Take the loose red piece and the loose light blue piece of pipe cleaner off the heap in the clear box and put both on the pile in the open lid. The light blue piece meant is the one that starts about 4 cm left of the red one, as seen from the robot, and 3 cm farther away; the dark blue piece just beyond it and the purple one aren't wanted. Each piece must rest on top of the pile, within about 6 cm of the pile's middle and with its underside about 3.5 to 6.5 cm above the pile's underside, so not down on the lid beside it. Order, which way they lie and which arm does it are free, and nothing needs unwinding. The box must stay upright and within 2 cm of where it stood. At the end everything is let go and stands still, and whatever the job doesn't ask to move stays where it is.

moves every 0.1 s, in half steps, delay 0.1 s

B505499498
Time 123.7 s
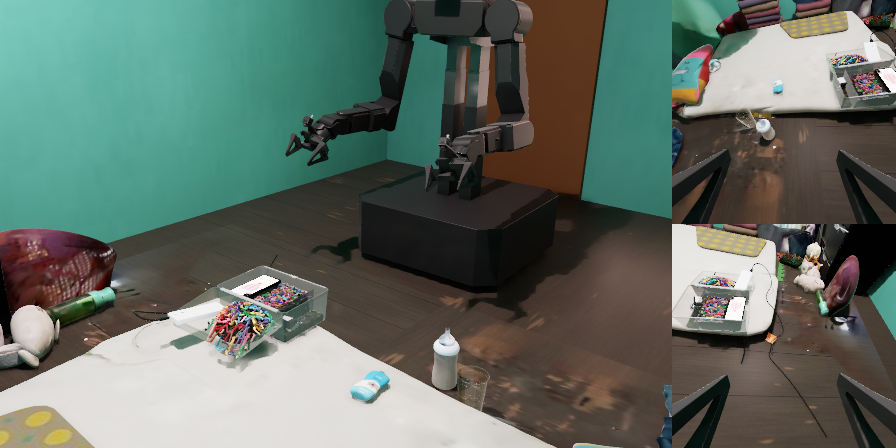C520 R467634771438554443426484565099e539610864 L573633680453553429424516563099e653610767

L503502500 B510497499
L503502500 B514496500
L504502499 B518495500
L504502499 B520494499
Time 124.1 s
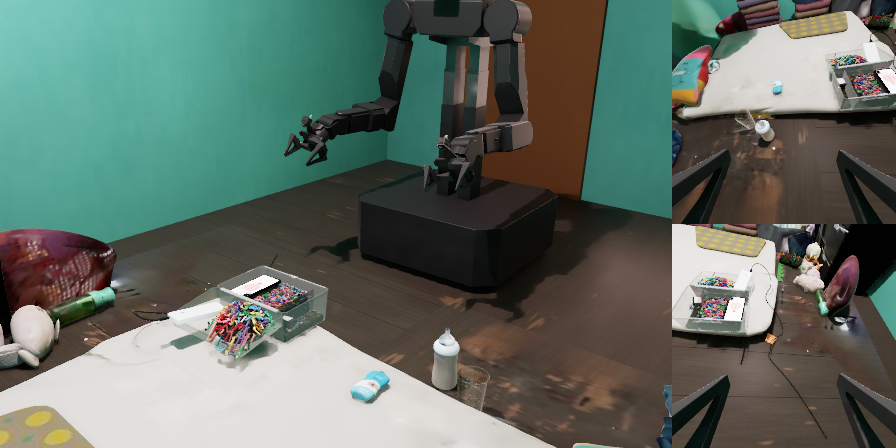C520 R465634770438554443426484565099e537610863 L571633679453553430424516563099e651610765

L503504500 B520494500
B520494500
B520494500
B520494500
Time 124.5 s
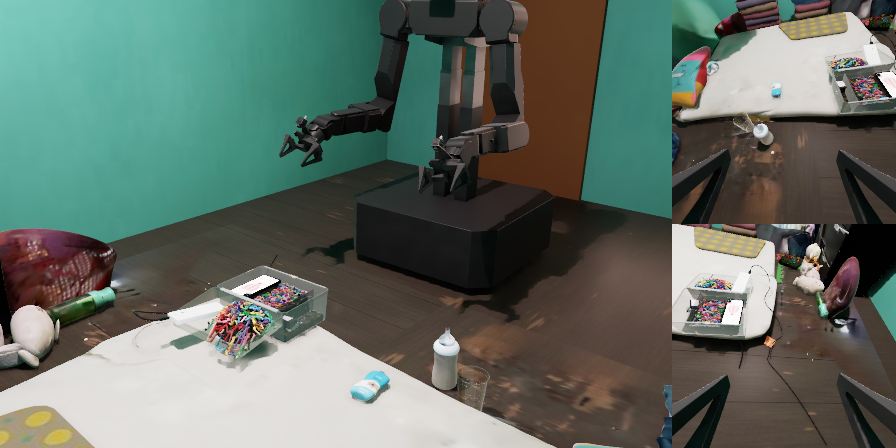C520 R461634767438554443426484565099e533610860 L567633676453553430424516563099e647610762

B520494500
B520494500
B520494500
B519494500
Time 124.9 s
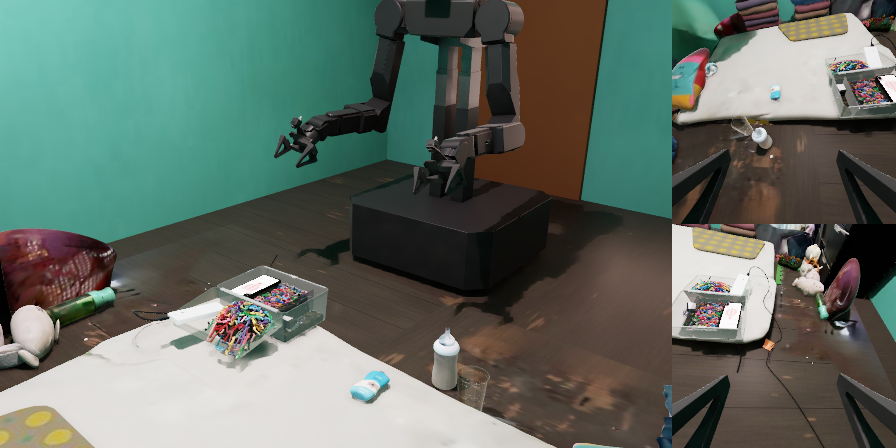C520 R457634765438554443426484565099e529610857 L564633673453553429424516563099e644610760

B519494500
B519494500
B520493500
B520493500
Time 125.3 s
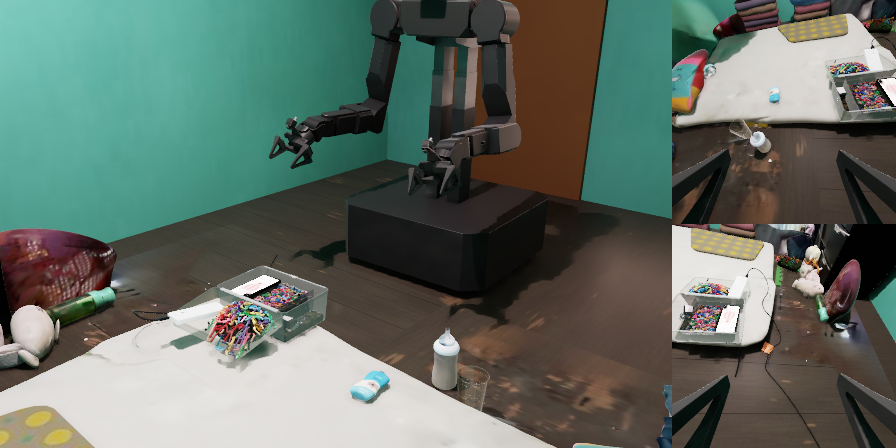C520 R453634762438554443426484565099e525610854 L560633670453553429424516563099e640610757

B520493500
B520494500
B520494500
B520494500
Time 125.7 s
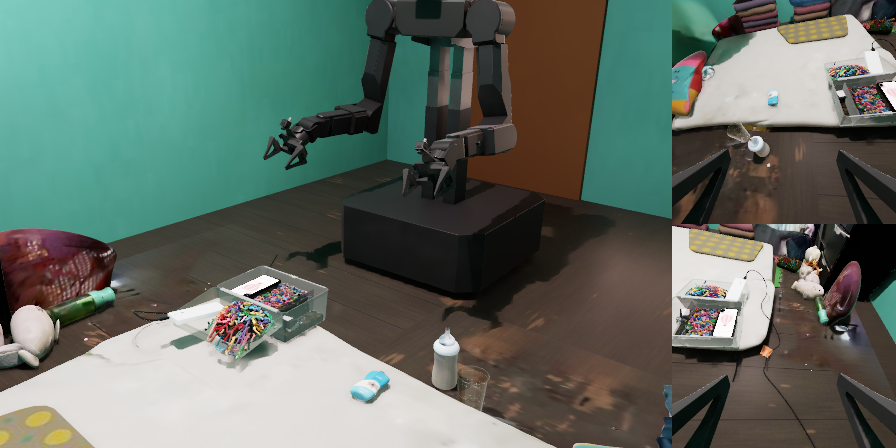C520 R449634759438554443426484565099e521610852 L555633668453553429424516563099e635610754

B520494500
B520494500
B520494500
B520494500
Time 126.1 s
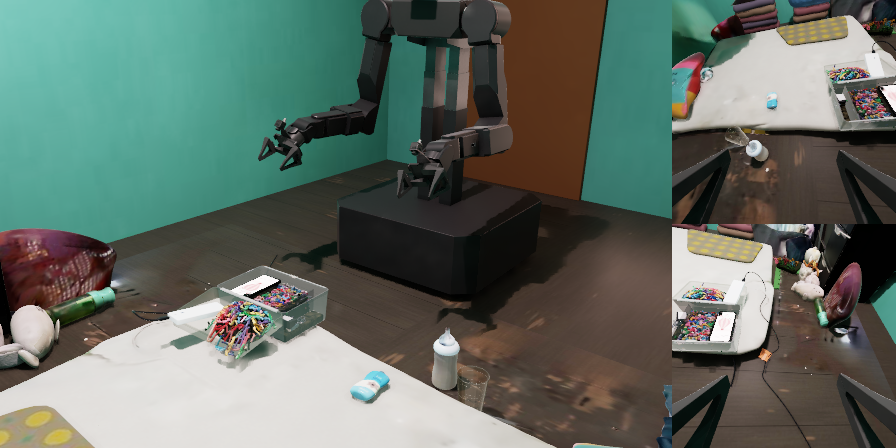C520 R445634756438554443426484565099e517610849 L551633665453553429424516563099e631610751

B519494500
B519493499
B519493500
B520494500
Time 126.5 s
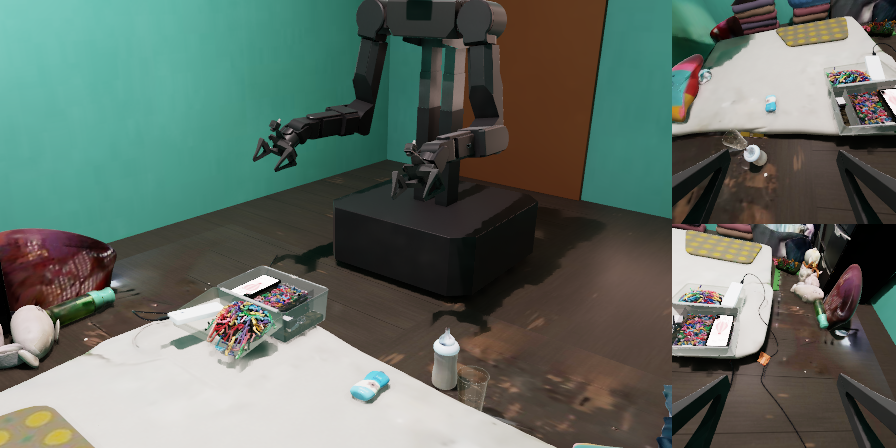C520 R441634753438554443426484565099e513610846 L547633662453553429424516563099e627610748

B520494500
B520494500
B520494500
B520494500
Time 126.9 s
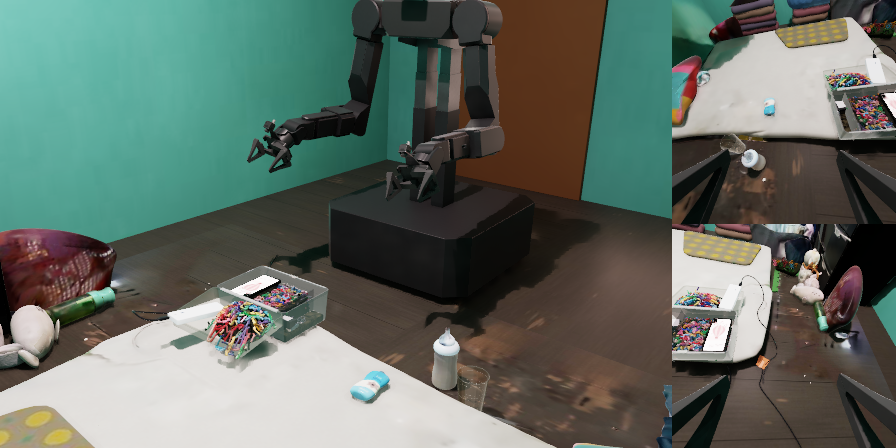C520 R436634750438554443426484565099e508610842 L542633658453553429424516563099e622610745

B520494500
B520494500
B520494500
B520493500
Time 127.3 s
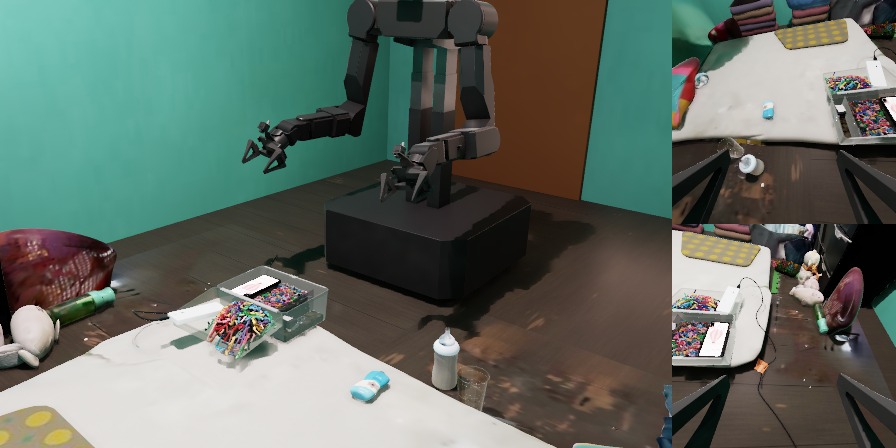C520 R432634747438554443426484565099e504610839 L538633655453553429424516563099e618610742

B520493500
B520493500
B520494500
B520494500
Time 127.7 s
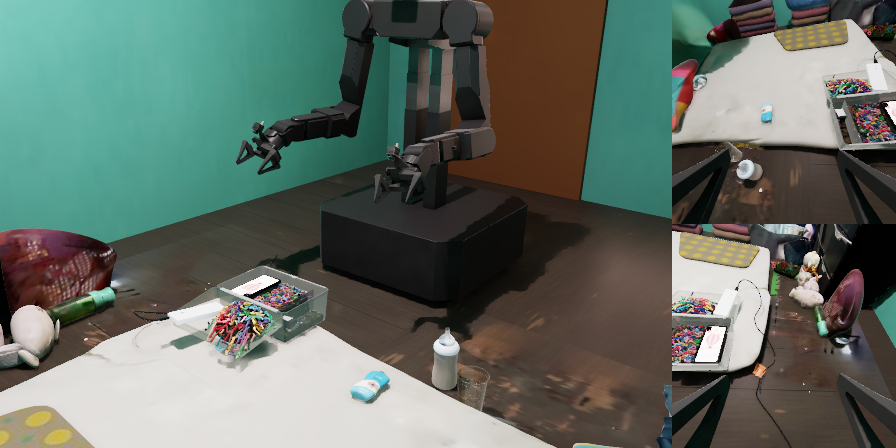C520 R428634744438554443426484565099e500610837 L535633653453553429424516563099e615610740

B519494500
B519494500
B519494500
B520494500
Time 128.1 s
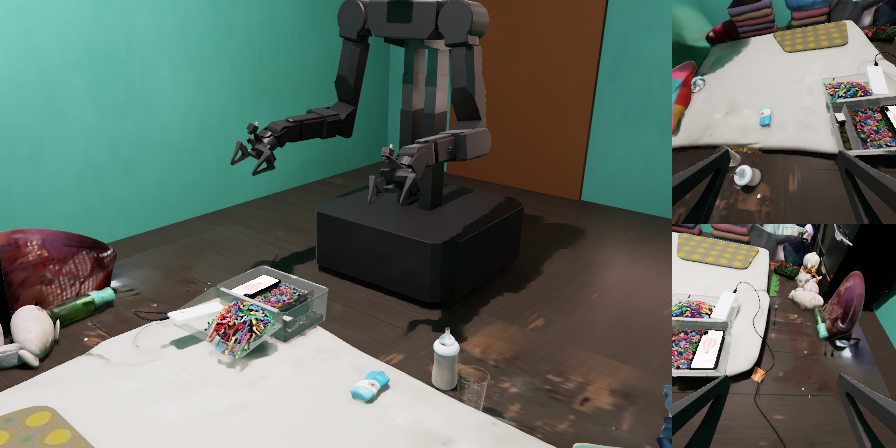C520 R424634741438554443426484565099e496610834 L531633650453553429424516563099e611610737

B520494500
B520494500
B520494500
B520493500
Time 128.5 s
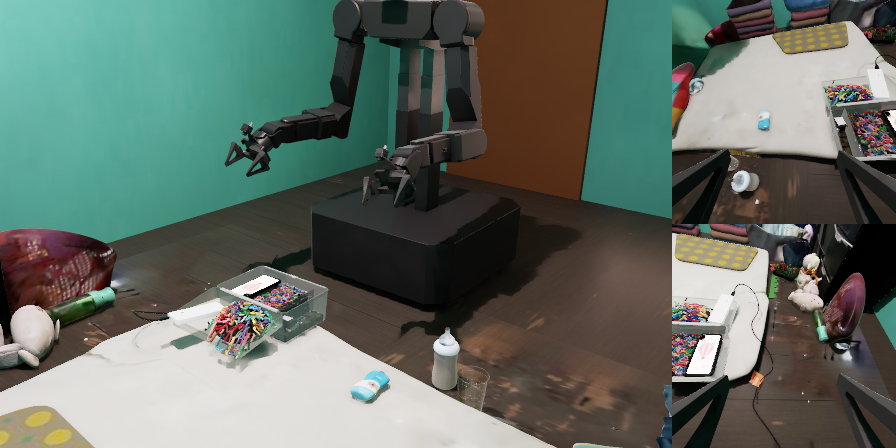C520 R419634738438554443426484565099e492610831 L526633647453553429424516563099e606610733

B520493500
B520493500
B520494500
B519494500
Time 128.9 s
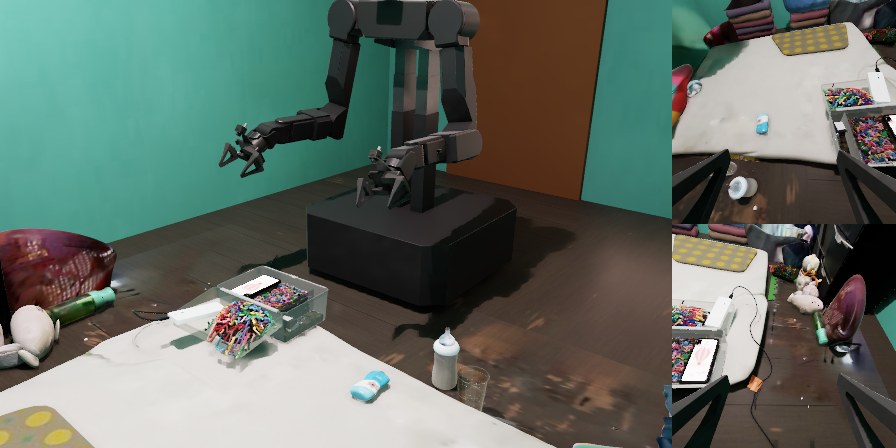C520 R416634736438554443426484565099e488610828 L522633644453553429424516563099e602610731

B519494500
B519494500
B520494500
B520494500
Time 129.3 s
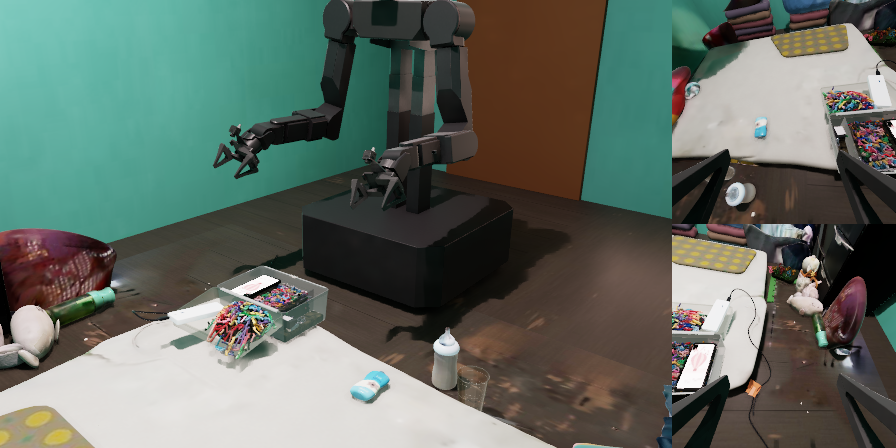C520 R411634732438554443426484565099e483610825 L518633641453553429424516563099e598610728

B520494500
B520494500
B520494500
B520494500
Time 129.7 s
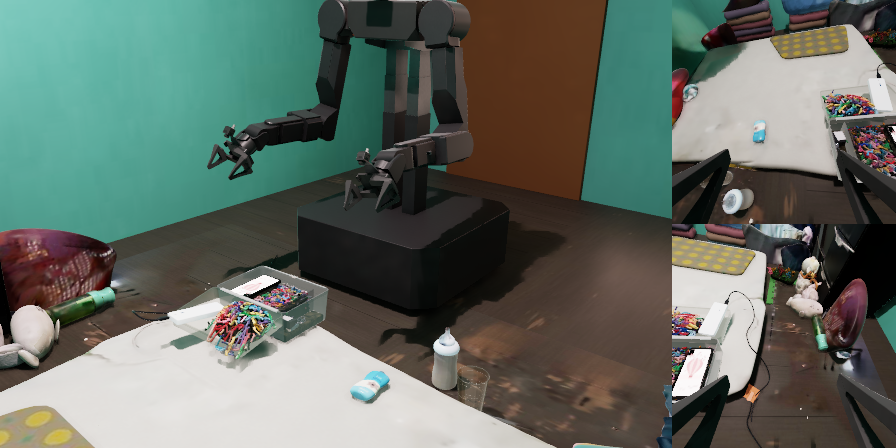C520 R407634729438554443426484565099e479610822 L514633638453553429424516563099e594610725

B520493500
B520493500
B520493500
B520494500
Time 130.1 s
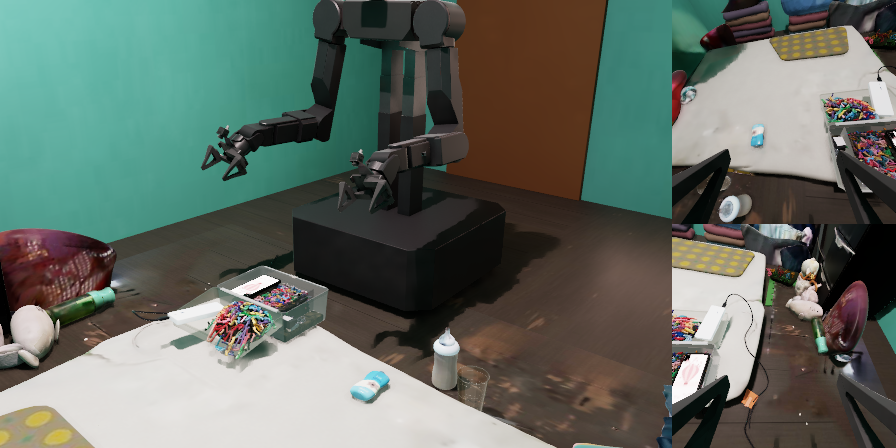C520 R403634727438554443426484565099e476610820 L510633636453553429424516563099e590610722

B520494500
B519494500
B519494500
B519494500
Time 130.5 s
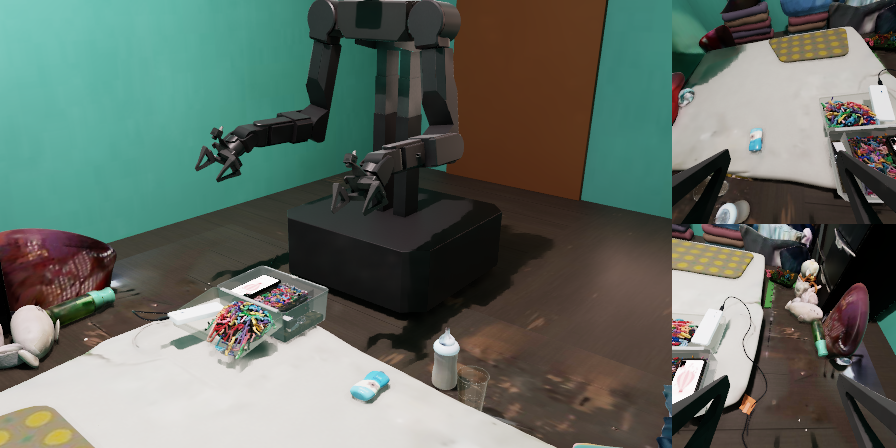C520 R399634724438554443426484565099e471610817 L506633633453553429424516563099e586610719

B520494500
B520494500
B520494500
B520494500
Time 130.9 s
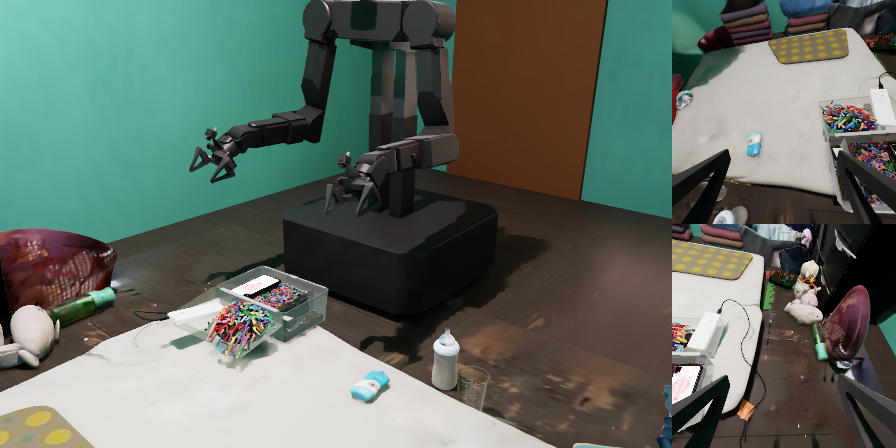C520 R395634721438554443426484565099e467610813 L501633629453553429424516563099e581610716

B520494500
B520493500
B520493500
B520493500
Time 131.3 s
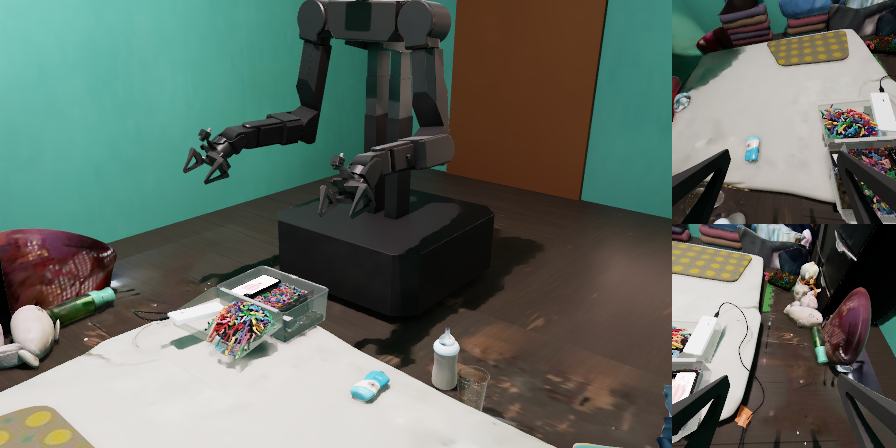C520 R391634718438554443426484565099e463610811 L498633627453553429424516563099e578610713

B520494500
B520494500
B520494500
B519494500
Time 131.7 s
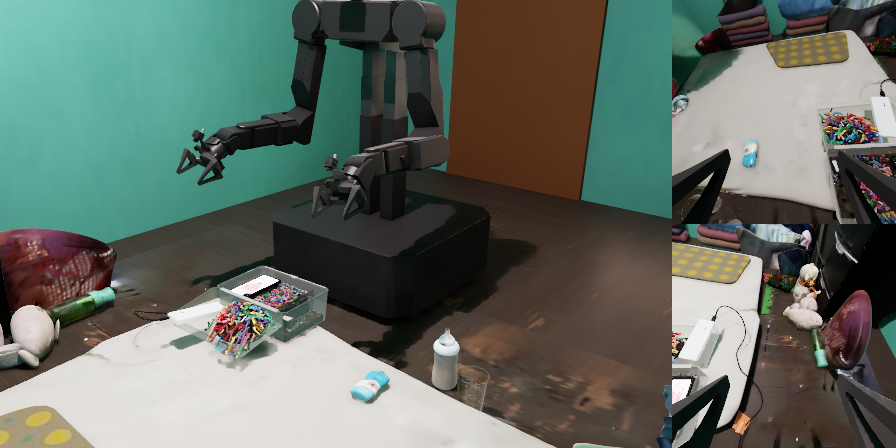C520 R386634715438554443426484565099e459610808 L493633623453553429424516563099e573610710

B519494500
B519494500
B520494500
B520494500
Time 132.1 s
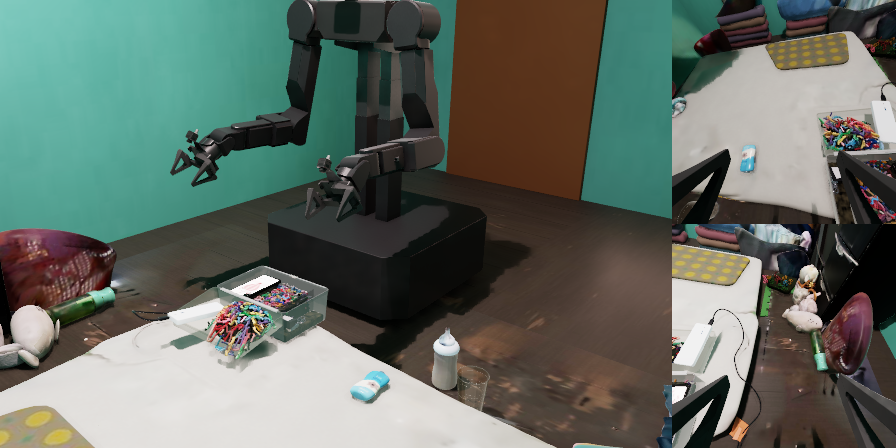C520 R383634712438554443426484565099e455610805 L489633621453553429424516563099e569610708

B520494500
B520493500
B520493500
B520493500
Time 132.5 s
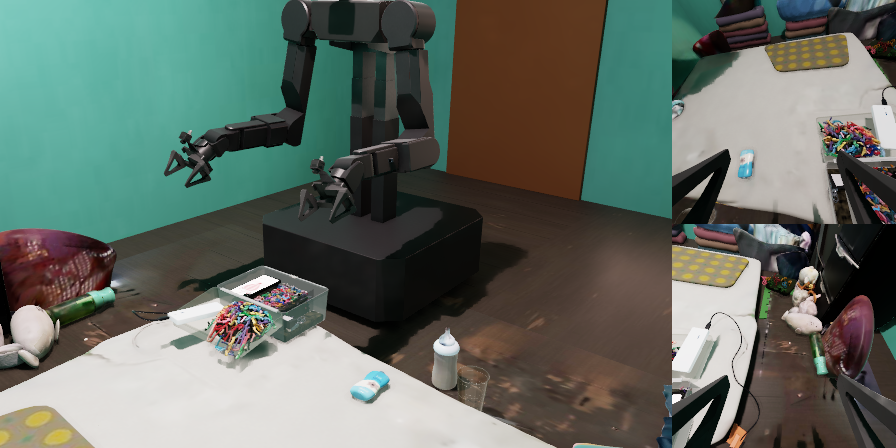C520 R378634709438554443426484565099e450610802 L485633618453553429424516563099e565610704

B520494500
B520494500
B520494500
B520494500
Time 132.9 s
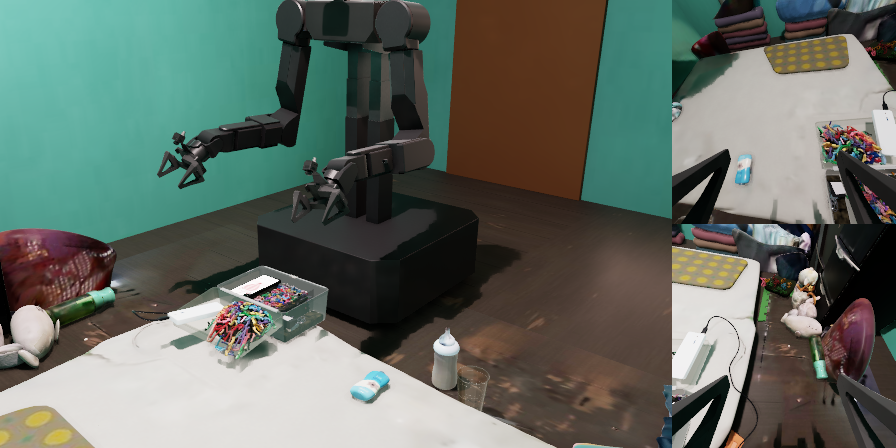C520 R374634706438554443426484565099e446610799 L480633615453553429424516563099e560610701

B520494500
B519494500
B519494500
B519494500
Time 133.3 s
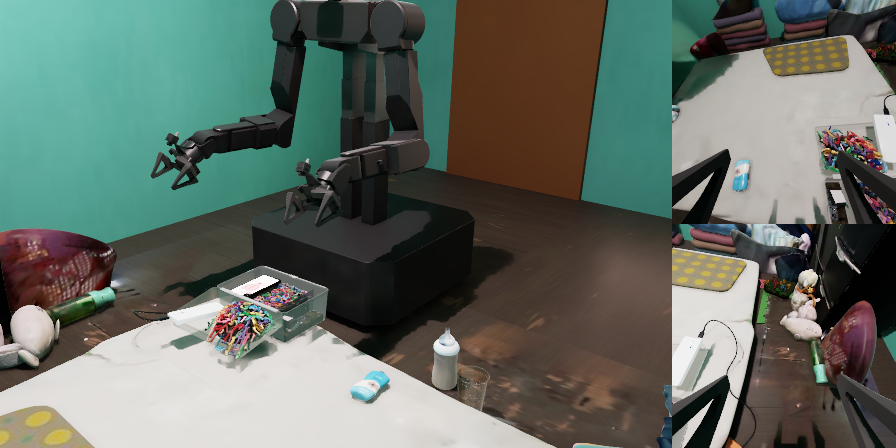C520 R370634703438554443426484565099e443610796 L477633612453553429424516563099e557610699

B520494500
B520494500
B520494500
B520493500
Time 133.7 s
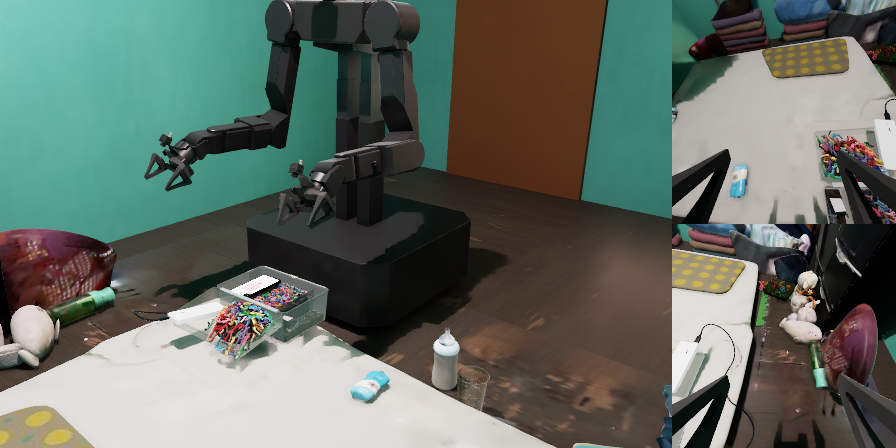C520 R366634700438554443426484565099e438610793 L472633609453553429424516563099e552610696

B520493500
B520493500
B520494499
B520494499
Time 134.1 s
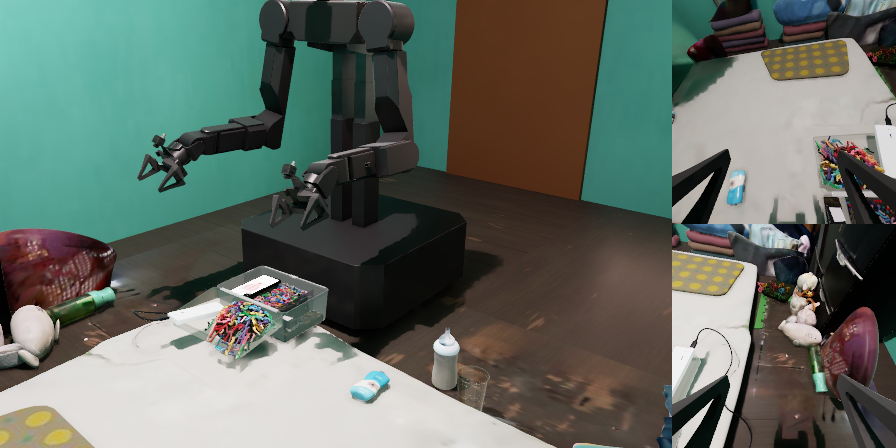C520 R362634698438554443426484565099e434610791 L469633606453553429424516563099e549610693

B520494500
B520494500
B519494500
B519494500
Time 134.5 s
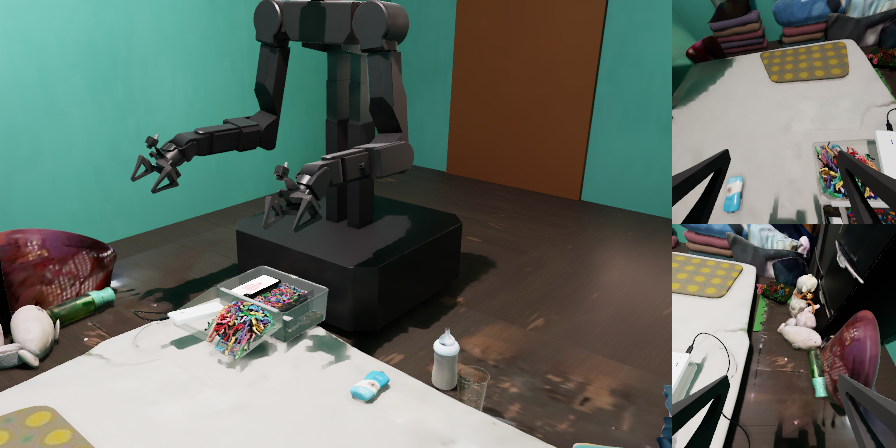C520 R358634695438554443426484565099e430610788 L464633604453553429424516563099e545610690

B519494500
B515495500
B510496500
B506497500
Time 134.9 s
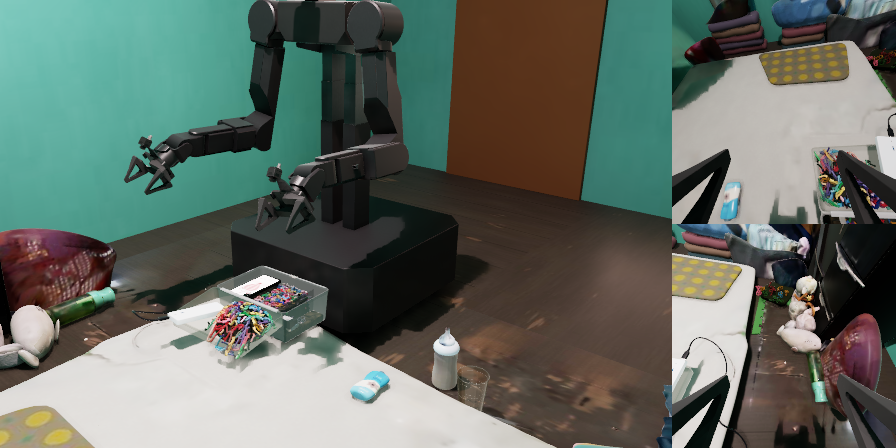C520 R354634692438554443426484565099e427610785 L460633601453553429424516563099e541610688

hold
hold
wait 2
L494514500502508493492
L488526502505516485492
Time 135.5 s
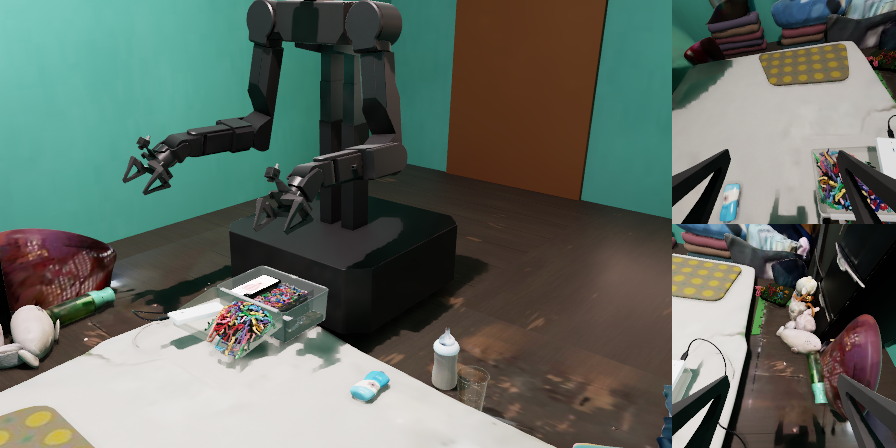C520 R353634692438554443426484565099e426610784 L459633601452553430425517564095e540609685

L486542499507524478488
L484544490506526476492
L485548489508526475488
L484552493509528474492
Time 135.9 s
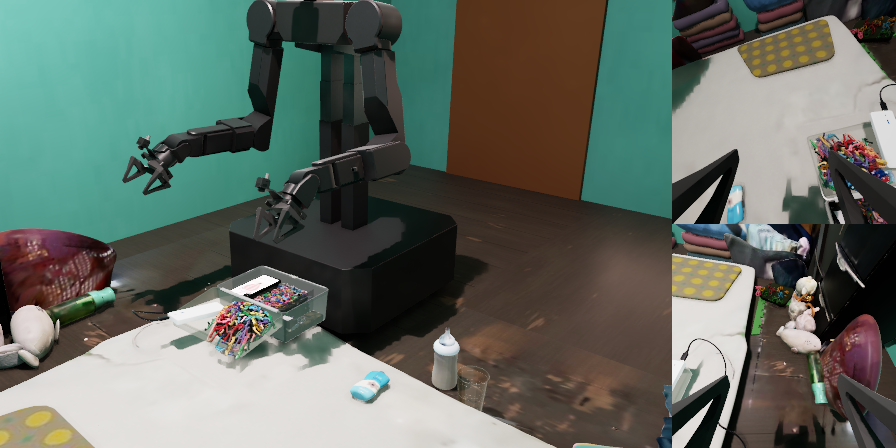C520 R353634692438554443426484565099e426610784 L455642602449565443443524578079e541607678

L485552495509526474488
L488550492509526474492
L486552493509526474488
L489552491508526472492
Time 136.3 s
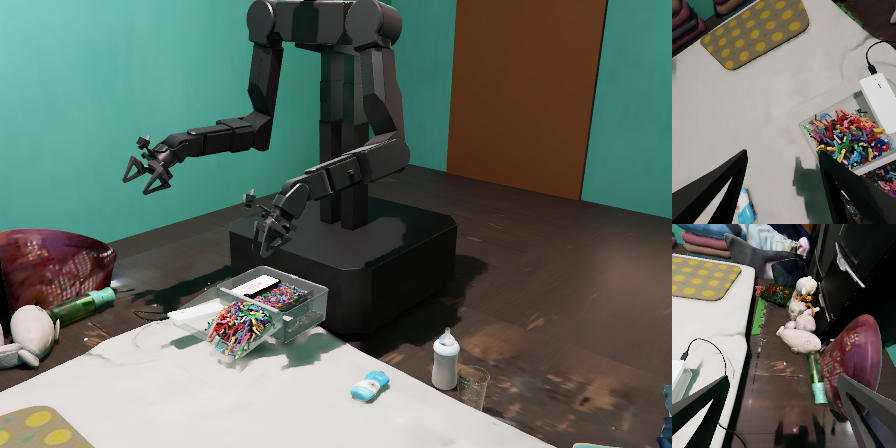C520 R353634692438554443426484565099e426610784 L451651603451577458465526590062e537602667

L492554491508526472488
L494554490508526472492
L498556488508526472488
L498554488508524472492
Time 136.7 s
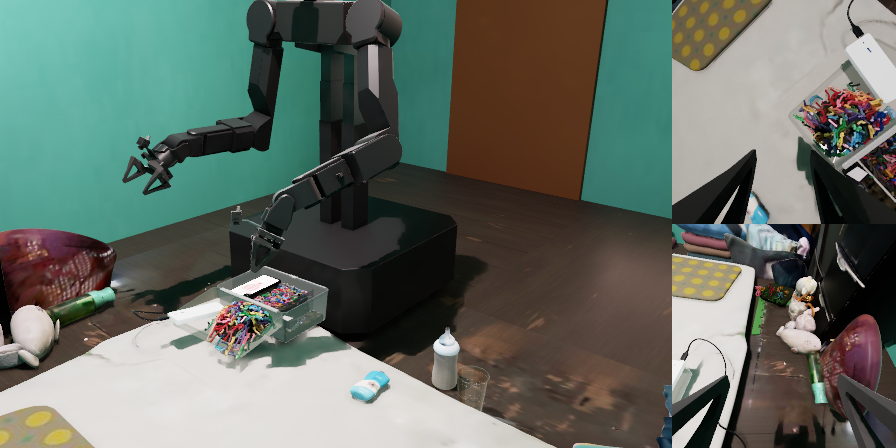C520 R353634692438554443426484565099e426610784 L447661604459587473489525596046e530596656

L501556492507524471488
L496556495508526472493
L490558503511526472492
L488558505512526471500
